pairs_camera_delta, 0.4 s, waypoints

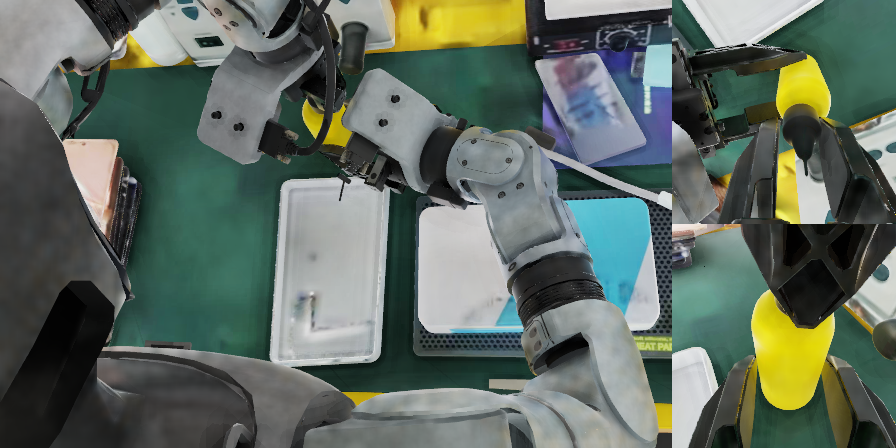R 2 -81 748, -74 -27 61, 45 -87 17, 34. L -12 -103 696, 24 28 93, -81 -46 35, 21. Camera 698, -23 -30 -93

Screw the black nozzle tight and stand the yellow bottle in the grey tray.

R: position x=-1 y=+2 z=+0 rotation rx=-0.4 ry=-0.3 rz=-0.6 grip=-34 | L: position x=-3 y=+3 z=+1 rotation rx=+1.8 ry=+3.2 rz=+11.9 grip=-21
